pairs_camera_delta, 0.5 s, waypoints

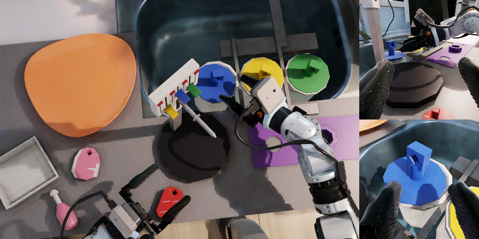R 117 -60 796, -67 -52 52, 69 -69 20, 51. L -22 121 699, 74 -67 7, 67 72 -19, 72. Camera 803, 0 -26 -97

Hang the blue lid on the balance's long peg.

R: position x=-39 y=-19 z=+18 rotation rx=-3.8 ry=-3.5 rz=+0.7 grip=-1 | L: position x=+0 y=+0 z=+0
